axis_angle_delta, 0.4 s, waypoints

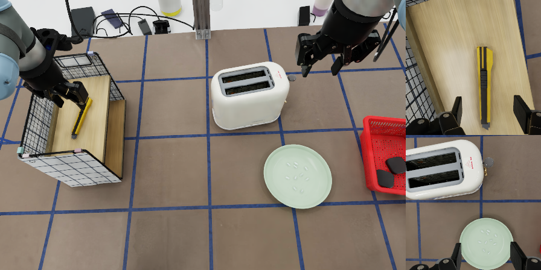R 523 -246 349, 3 3 -100, 1 -100 -3, 59. L 554 354 217, 0 0 -100, -18 -98 0, 62. Camera 173 -23 799, 43 4 -90, -2 -100 -6

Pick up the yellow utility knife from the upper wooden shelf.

right gripper: 1.7
left position: 0.0 0.0 -4.9; rotation: 0.03 -0.06 1.00 0.5; gripper: 3.6
